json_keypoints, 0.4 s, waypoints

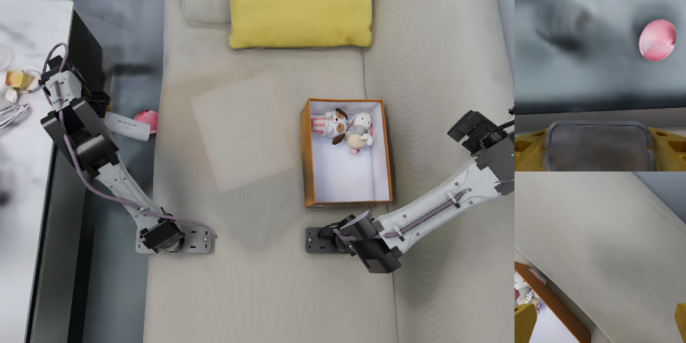R 176 -461 752, 40 -37 -84, -68 -74 0, 94. L 354 465 413, -6 -2 -100, 99 -9 -6, 55. Camera -54 2 1478, 23 0 -97, 0 -100 0
{"right": {"points": [127.7, -416.0, 852.8, 214.3, -418.8, 752.1, 137.2, -502.7, 752.6]}, "left": {"points": [361.1, 467.8, 533.0, 391.0, 461.8, 411.0, 316.3, 468.7, 415.6]}}

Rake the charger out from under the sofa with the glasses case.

{"right": {"points": [128.1, -416.8, 852.3, 214.6, -419.4, 751.6, 137.5, -503.3, 752.0]}, "left": {"points": [340.8, 467.9, 493.6, 356.7, 472.9, 373.5, 322.3, 476.6, 374.1]}}
